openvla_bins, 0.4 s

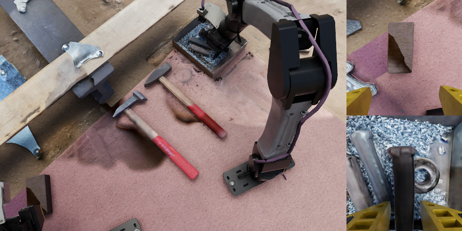R 136 -238 863, -23 8 97, 64 -74 21, 30. L -348 228 613, -9 -9 99, 96 -26 7, 68. Camera 801, 0 -27 -96

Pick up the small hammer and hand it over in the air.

128 126 122 128 128 128 93 128 128 128 128 128 128 187
